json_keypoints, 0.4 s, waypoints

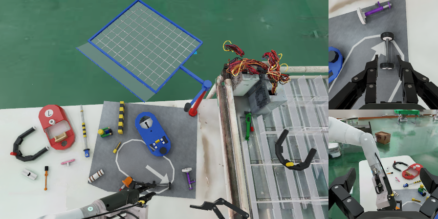R 349 -40 448, 13 98 -12, 99 -13 2, 100. L 419 34 65, 26 -67 -70, -93 4 -38, 29. Camera 447 23 918, 34 -3 -94, 3 -100 4
{"right": {"points": [333.9, -157.8, 463.1, 290.0, -32.1, 447.0, 408.9, -47.4, 449.9]}, "left": {"points": [388.5, 114.4, 149.1, 396.5, 34.9, 56.2, 442.3, 33.2, 74.8]}}

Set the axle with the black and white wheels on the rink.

{"left": {"points": [393.5, 105.3, 133.6, 401.1, 26.9, 39.8, 446.4, 24.4, 58.4]}}
